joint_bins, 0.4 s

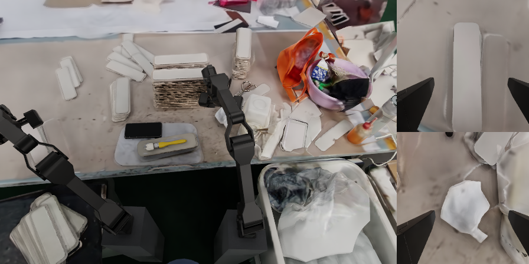R joints 16 134 126 -70 22 29, 499 -149 95, 29 -30 -91, -30 -93 22, 86. L joints 57 124 117 -56 9 16, 308 657 145, 38 30 -87, 63 -78 0, 86. Camera -180 -38 947, 54 0 -84, 3 -100 2

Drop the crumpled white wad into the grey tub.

124 123 113 142 120 141 255 128 128 128 128 128 128 255
